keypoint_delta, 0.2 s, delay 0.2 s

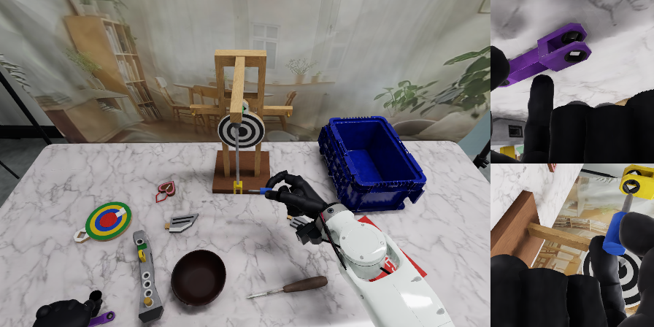R 55 505 387, -97 -21 13, -1 -49 -87, 12, tips -9 -148 192, 0 -158 184, -30 -138 94, -13 -137 83, 2 -129 80. L -344 687 143, 23 97 10, -39 0 92, 28, tips -34 149 186, -22 174 181, -29 139 86, -18 136 76, 1 131 70. Camera 708, 0 73 68, 100 0 0

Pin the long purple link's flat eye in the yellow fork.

R500500500500494489500506511i500500500 L500513507502500498498501506t501502499i501498499
